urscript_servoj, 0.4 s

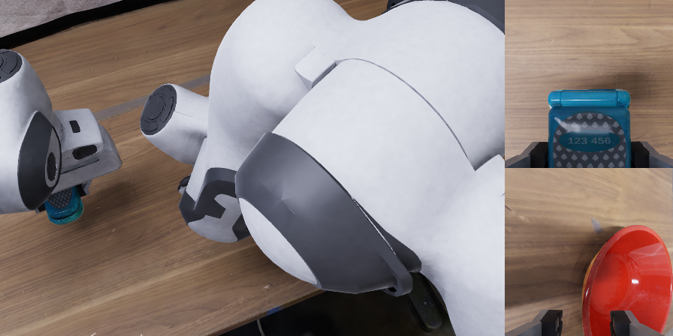R joints 41 28 -26 -131 -30 140 91, 480 -199 70, -5 -54 -84, -6 -84 54, 36. L joints -7 22 -8 -125 5 147 26, 543 112 123, 0 0 -100, 2 -100 0, 52. Camera 22 29 883, 50 -22 -84, -40 -92 0
servoj([0.7092, 0.4870, -0.4622, -2.2872, -0.5172, 2.4455, 1.5825]) # right
rq_move(138) # right
servoj([-0.1166, 0.3842, -0.1339, -2.1896, 0.0873, 2.5725, 0.4596]) # left
rq_move(85) # left

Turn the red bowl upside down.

servoj([0.6866, 0.5216, -0.4637, -2.2924, -0.5186, 2.5049, 1.5833]) # right
rq_move(136) # right
servoj([-0.1166, 0.3849, -0.1339, -2.1873, 0.0873, 2.5725, 0.4596]) # left
rq_move(102) # left
